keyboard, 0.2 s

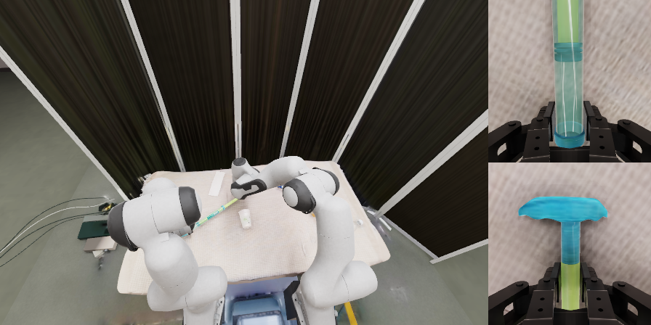R -23 1083 666, 0 100 0, 61 0 -79, 17. L -313 1081 443, 0 100 0, 61 0 -79, 26. Camera 1109, 0 75 66, 100 0 0

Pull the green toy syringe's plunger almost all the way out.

R> d26 f1 w20 x17 L> x25
